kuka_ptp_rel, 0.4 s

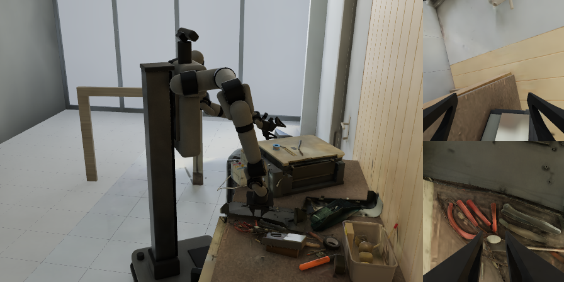R joints -8 98 -64 -92 16 -22 -22, 185 -435 76, 10 34 -94, 92 -39 -5, 28. L joints -14 22 -14 -67 92 2 4, 674 266 138, 91 -5 -42, 35 -45 82, 88. Torso joints 601. Base. Camera -488 -1720 906, 33 88 -34, 94 -35 0

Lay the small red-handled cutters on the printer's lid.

R: PTP_REL {A1 0.54, A2 -1.01, A3 0.71, A4 1.14, A5 -0.45, A6 0.72, A7 0.24}
R: GRIP(27.0)
L: GRIP(88.2)
